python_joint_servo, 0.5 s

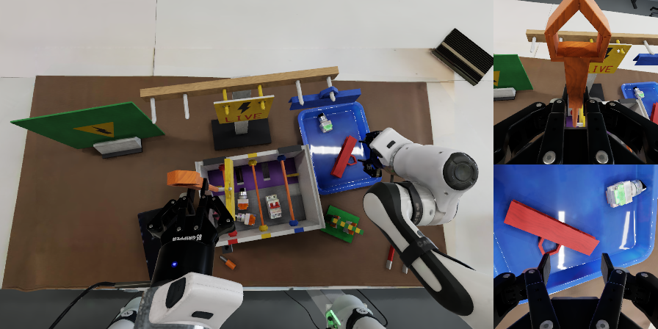R joints -6 2 8 -128 0 149 -90, 610 -387 130, 31 2 -95, 95 2 31, 59. L joints 8 -39 -42 -124 4 141 -44, 472 94 466, 80 1 -60, 7 -99 8, 20. Camera 454 18 866, 15 -2 -99, 0 -100 2
right.servo_j([-0.111, 0.032, 0.135, -2.237, -0.004, 2.599, -1.566])
right.gripper.move(0.059)
left.servo_j([0.143, -0.681, -0.738, -2.162, 0.072, 2.460, -0.764])
left.gripper.move(0.020)

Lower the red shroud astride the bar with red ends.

right.servo_j([-0.091, 0.029, 0.152, -2.343, -0.219, 2.706, -1.885])
right.gripper.move(0.060)
left.servo_j([0.381, -0.662, -1.083, -1.947, 0.129, 2.307, -1.029])
left.gripper.move(0.000)
